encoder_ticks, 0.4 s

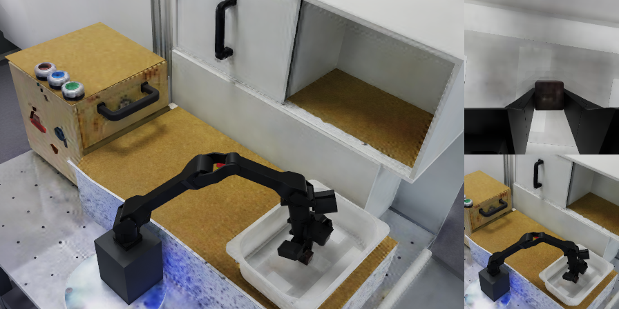R joints -50 137 114 -52 11 32, 314 -417 25, 2 -31 -95, -99 -12 2, 28. Camera -565 -838 1184, 59 48 -65, 67 -74 6
1484,3607,3342,1456,2169,2413,28

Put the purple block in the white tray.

1484,3605,3338,1460,2169,2414,61
